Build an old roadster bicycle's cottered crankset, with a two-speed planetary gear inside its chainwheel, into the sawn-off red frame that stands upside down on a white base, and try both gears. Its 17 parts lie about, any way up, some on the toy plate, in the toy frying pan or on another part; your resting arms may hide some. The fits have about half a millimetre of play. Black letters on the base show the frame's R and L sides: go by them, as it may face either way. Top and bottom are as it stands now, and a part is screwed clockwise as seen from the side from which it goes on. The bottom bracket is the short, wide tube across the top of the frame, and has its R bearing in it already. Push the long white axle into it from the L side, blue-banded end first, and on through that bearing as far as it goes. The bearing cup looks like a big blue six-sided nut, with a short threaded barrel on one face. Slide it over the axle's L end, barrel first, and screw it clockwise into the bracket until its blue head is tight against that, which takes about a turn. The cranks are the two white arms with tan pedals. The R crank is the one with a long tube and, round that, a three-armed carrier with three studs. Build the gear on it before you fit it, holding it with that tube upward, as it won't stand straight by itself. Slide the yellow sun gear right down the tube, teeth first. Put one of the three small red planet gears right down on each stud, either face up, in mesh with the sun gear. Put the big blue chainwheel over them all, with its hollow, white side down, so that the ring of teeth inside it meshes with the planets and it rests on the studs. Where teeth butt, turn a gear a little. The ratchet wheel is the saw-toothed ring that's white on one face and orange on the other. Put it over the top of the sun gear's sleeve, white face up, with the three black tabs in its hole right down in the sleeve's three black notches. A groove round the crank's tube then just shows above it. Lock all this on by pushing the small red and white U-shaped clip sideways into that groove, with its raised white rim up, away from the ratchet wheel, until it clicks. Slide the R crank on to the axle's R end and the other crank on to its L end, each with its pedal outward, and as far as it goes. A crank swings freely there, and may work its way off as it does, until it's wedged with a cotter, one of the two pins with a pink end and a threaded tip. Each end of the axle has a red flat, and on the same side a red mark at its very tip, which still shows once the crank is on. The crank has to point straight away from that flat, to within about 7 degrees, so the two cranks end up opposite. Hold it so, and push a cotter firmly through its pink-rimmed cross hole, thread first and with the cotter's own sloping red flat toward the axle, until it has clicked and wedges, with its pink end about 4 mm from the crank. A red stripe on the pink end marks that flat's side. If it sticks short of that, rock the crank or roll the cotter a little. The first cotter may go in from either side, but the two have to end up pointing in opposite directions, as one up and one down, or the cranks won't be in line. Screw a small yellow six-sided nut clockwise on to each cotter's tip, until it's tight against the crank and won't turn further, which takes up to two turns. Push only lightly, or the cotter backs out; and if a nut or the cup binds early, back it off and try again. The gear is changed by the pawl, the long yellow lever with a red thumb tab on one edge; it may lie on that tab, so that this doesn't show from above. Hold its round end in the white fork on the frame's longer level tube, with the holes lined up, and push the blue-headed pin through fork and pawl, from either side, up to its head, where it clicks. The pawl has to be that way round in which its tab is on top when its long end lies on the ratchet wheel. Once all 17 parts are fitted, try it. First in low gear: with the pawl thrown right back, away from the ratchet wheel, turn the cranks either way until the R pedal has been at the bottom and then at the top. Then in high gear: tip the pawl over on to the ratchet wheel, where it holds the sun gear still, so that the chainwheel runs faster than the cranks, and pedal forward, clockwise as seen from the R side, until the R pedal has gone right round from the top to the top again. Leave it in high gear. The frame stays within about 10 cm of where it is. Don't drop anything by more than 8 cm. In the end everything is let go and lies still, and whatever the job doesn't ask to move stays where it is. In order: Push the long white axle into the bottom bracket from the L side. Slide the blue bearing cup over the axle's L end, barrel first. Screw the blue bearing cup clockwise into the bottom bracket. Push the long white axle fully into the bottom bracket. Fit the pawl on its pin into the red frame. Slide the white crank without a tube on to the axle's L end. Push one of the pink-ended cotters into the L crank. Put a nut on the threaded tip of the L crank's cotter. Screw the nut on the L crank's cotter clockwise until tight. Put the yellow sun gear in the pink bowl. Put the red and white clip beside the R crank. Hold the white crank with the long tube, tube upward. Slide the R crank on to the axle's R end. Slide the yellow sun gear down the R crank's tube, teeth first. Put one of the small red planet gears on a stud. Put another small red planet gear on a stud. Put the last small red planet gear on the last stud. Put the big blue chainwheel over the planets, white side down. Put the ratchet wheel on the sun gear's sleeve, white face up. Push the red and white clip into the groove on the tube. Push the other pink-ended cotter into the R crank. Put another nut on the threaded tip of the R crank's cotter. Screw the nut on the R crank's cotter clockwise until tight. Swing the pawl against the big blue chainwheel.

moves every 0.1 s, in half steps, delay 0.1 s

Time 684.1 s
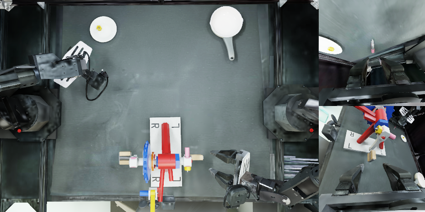C587 R539684215423558527499458591060 L418695302460587528445502417030

L495508503
L497506504
L502502504
hold
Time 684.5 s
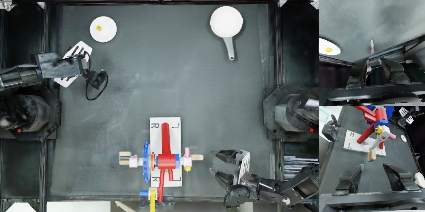C587 R539684215423558527499458591060 L417696302458586527445500416030

hold
hold
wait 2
L490518507
L483534511503500501500
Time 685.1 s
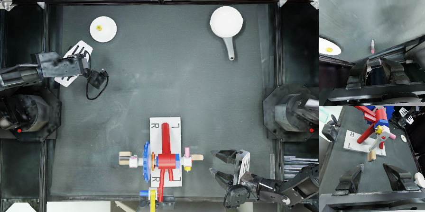C587 R539684215423558527499458591060 L417697303458587527445500416030

L477538512
L474536506
L476532505500498504500
L479526504
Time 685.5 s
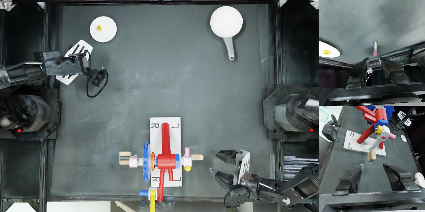C587 R539684215423558527499458591060 L416702306458586529445502416030

L481518498
L482516496
L481516498
L481518498
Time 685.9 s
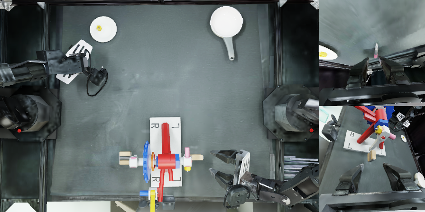C587 R539684215423558527499458591060 L415705307458586529445501416030

L481518498
L483516497
L484510495
L487506493
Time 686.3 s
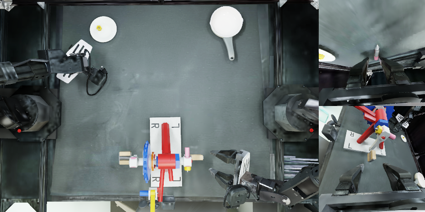C587 R539684215423558527499458591060 L414707307458586529446502416030

L487506493
L487504493
L487504493
L491502496
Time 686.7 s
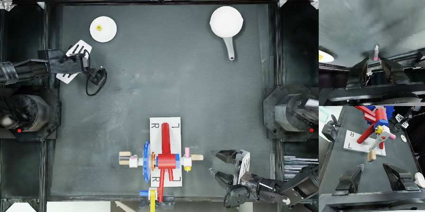C587 R539684215423558527499458591060 L413707307457586529446501416030

L495500498
L496500497
hold
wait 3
L500500500502500499470
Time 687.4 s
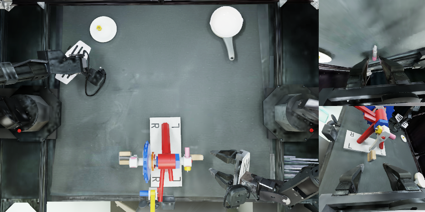C587 R539684215423558527499458591060 L412708307457585528446501416030

L502500499502500499471
L503500501500500500484
L503500501500502500489
L504500500500502500489
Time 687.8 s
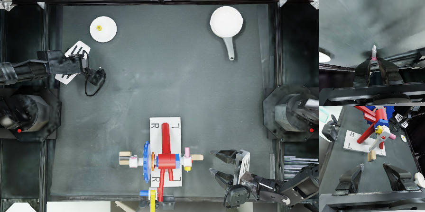C587 R539684215423558527499458591060 L411708307456585528447501415013

L503500501499500498489
hold
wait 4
L502476499
L502452499
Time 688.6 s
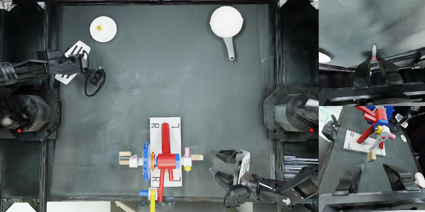C587 R539684215423558527499458591060 L412707306457586528446501416013

L502436504
L503434505
L502456504
L504476504
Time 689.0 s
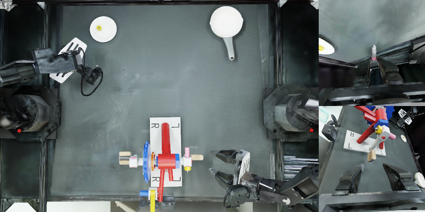C587 R539684215423558527499458591060 L411699306457586528446500416013

L503490505
L503492505
L504492504
L504494504
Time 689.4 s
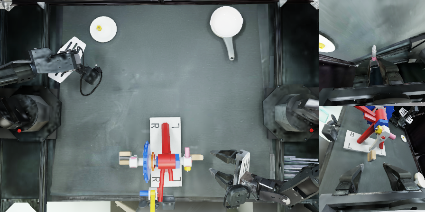C587 R539684215423558527499458591060 L411697306457586528446500416013

L503494505
hold
hold
hold
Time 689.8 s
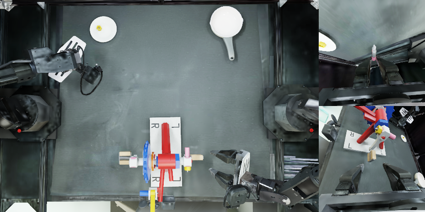C587 R539684215423558527499458591060 L412697306457586528446501416013

hold
R498490505501502502500 L528492488499504494490
R495482512502506504500 L552484474497506486490
R495484512502506504500 L548486476497506486490
R494478510501506506500 L553484471496506484490
R491474513501506506500 L562480467495504482490
